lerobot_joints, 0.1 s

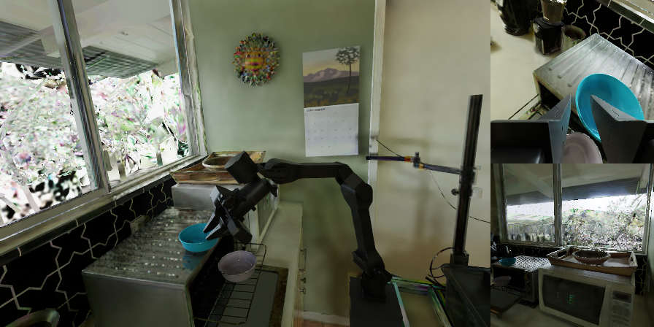R joints 34 103 109 -43 0 -17, 421 284 319, 67 45 -59, 68 -69 24, 24. Camera 103 763 624, 38 -90 -22, -93 -37 -7
{"j1.pos": 34.0, "j2.pos": 102.6, "j3.pos": 108.8, "j4.pos": -42.6, "j5.pos": 0.1, "j6.pos": -17.3, "grip.pos": 28}

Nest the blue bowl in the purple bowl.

{"j1.pos": 34.1, "j2.pos": 103.4, "j3.pos": 108.6, "j4.pos": -41.6, "j5.pos": 0.4, "j6.pos": -17.1, "grip.pos": 28}
